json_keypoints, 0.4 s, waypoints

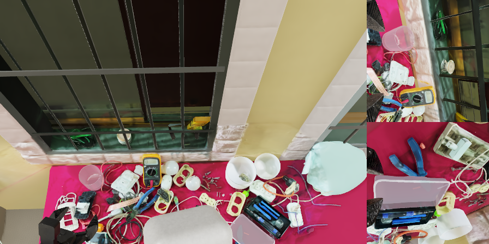R 117 -255 62, 77 -15 -62, 50 -48 72, 36. L 277 329 234, 80 -23 -56, -28 -96 0, 92. Camera 7 0 1334, 47 -1 -88, -2 -100 -1
{"right": {"points": [25.1, -236.9, 137.0, 103.2, -241.3, 41.7, 131.2, -268.2, 82.5]}, "left": {"points": [181.0, 356.8, 300.5, 260.7, 274.8, 233.5, 292.5, 382.6, 233.6]}}

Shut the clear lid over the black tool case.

{"right": {"points": [31.6, -242.7, 119.3, 109.6, -246.8, 23.8, 137.9, -274.2, 65.1]}}
